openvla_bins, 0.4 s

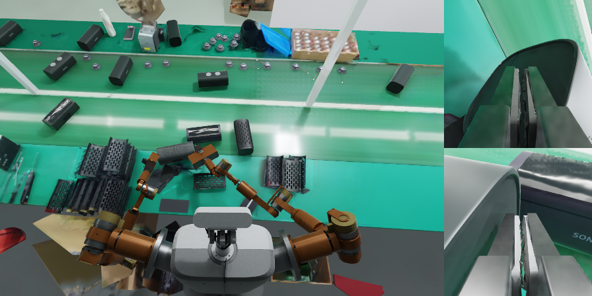R -156 -7 1465, -46 -50 74, 86 -46 22, 0. L -394 61 1424, 2 -44 90, 45 -80 -40, 1. Camera 1410, -1 -46 -89

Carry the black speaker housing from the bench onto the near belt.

143 128 123 128 131 132 4 141 125 126 129 131 133 6
